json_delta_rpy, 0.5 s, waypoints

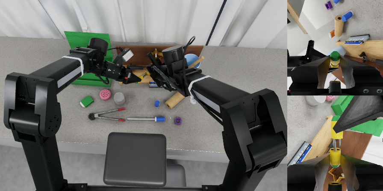R 449 -23 175, 48 50 -72, 52 50 69, 20. L 414 25 178, -2 -82 -57, 52 48 -71, 20. Camera 90 -10 814, 37 2 -93, 0 -100 -2

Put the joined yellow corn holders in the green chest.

{"right": {"position": {"x": -5.8, "y": 8.2, "z": 1.4}, "rotation": {"roll": -0.2, "pitch": -0.5, "yaw": -0.4}, "grip": 0.08}, "left": {"position": {"x": -0.8, "y": -0.3, "z": -0.4}, "rotation": {"roll": 0.3, "pitch": 0.1, "yaw": -0.1}, "grip": 0.07}}
